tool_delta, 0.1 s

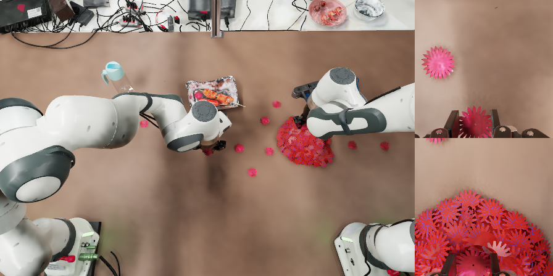R 372 1007 447, 0 100 0, 96 0 29, 35. L -21 1008 342, 2 100 1, 99 -1 -13, 33. Camera 1070, -2 93 36, 100 2 0

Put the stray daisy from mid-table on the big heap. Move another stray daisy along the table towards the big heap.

R500500500500500500465 L506530535502498497467
